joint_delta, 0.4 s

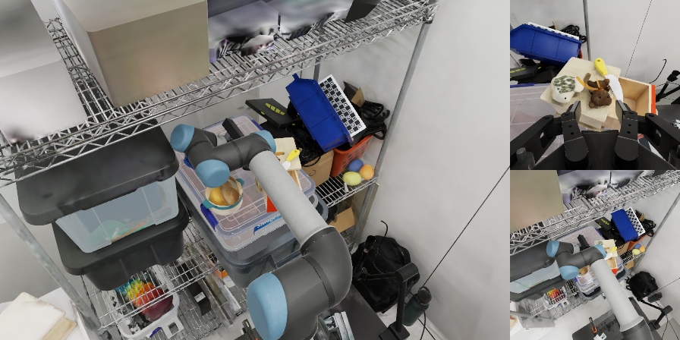R joints -181 -68 66 -88 -140 89, 650 -61 421, -1 -77 -64, -100 0 2, 51. Camera -99 352 1318, 58 -32 -74, -48 -88 1

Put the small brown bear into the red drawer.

R479491546438504475500
